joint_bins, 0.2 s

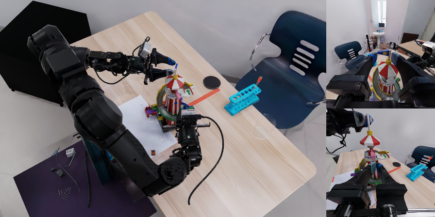R joints 29 53 -67 70 34 32 47, 317 -107 220, 50 87 0, 87 -50 -1, 0. L joints -16 -36 44 106 -34 1 -2, 342 -4 316, 72 -69 6, -69 -73 -2, 35. Camera -98 -572 1094, 33 47 -82, 83 -56 1

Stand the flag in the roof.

128 128 128 128 128 128 128 0 125 126 127 129 123 125 138 0
